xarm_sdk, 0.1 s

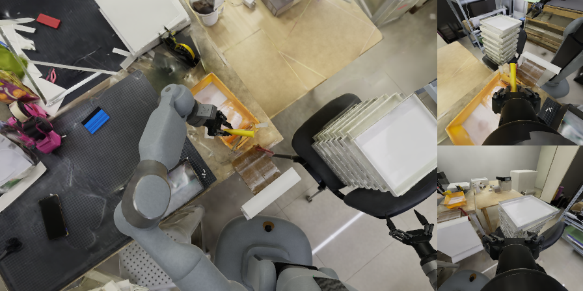R 296 -342 127, 78 22 -59, 26 -96 -1, 102. L 518 285 123, -6 -59 -80, -99 11 0, 22. Camera 298 305 1200, 15 2 -99, 11 -99 0
right.set_servo_cartesian([295.7, -342.4, 127.3, -179.1, -53.8, 14.5])
right.set_gripper_position(850)
left.set_servo_cartesian([517.7, 285.0, 123.2, -179.8, -36.7, -96.2])
left.set_gripper_position(186)

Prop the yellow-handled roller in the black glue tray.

left.set_servo_cartesian([502.7, 308.3, 132.0, -179.8, -39.2, -91.7])
left.set_gripper_position(0)
